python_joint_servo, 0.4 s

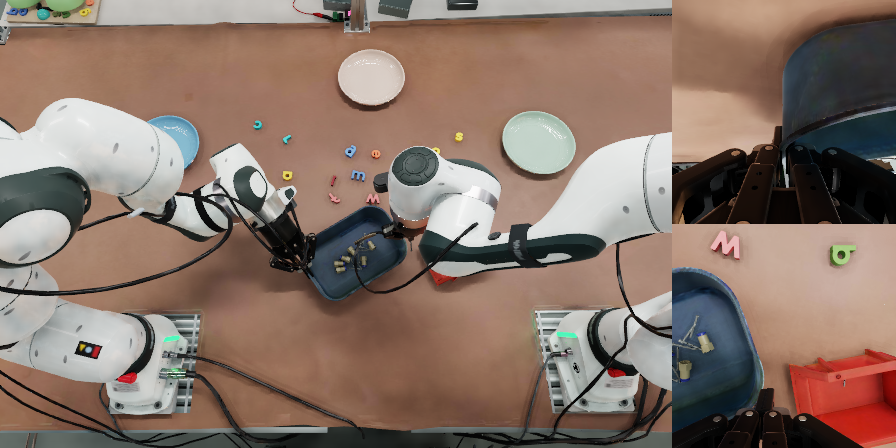R joints 32 7 31 -134 -10 132 59, 232 -103 128, 0 -13 -99, 19 -97 13, 2. L joints -14 17 -29 -145 -60 132 -17, 163 140 59, -60 -45 -66, 49 -86 14, 5. Camera -50 57 1034, 33 1 -94, -1 -100 -2
right.servo_j([0.552, 0.121, 0.541, -2.331, -0.172, 2.308, 1.022])
right.gripper.move(0.002)
left.servo_j([-0.250, 0.299, -0.515, -2.538, -1.054, 2.312, -0.305])
left.gripper.move(0.005)

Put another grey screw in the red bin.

right.servo_j([0.525, -0.081, 0.534, -2.547, -0.118, 2.353, 0.959])
right.gripper.move(0.000)
left.gripper.move(0.000)
